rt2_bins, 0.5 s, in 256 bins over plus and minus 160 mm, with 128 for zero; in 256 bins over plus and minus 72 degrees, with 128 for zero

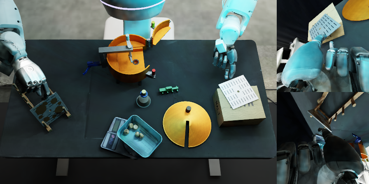R 512 -363 190, 45 -3 -89, -74 -58 -35, 21, tips -46 -81 198, -42 -111 198, -24 -78 97, -3 -79 92, 16 -86 82. L 390 415 88, 95 -4 -31, -31 -21 -93, 25, tips -44 81 194, -43 114 193, -24 80 99, -4 81 93, 15 86 83. Camera 988 7 1223, -43 1 -91, 2 100 0

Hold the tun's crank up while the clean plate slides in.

0 128 128 128 128 128 128 190 128 128 128 128 128 128 128 128 128 128 128 128 128 128 128 146 135 125 128 128 129 255 132 135 124 131 119 124 128 128 128 128 128 128 128 128 128
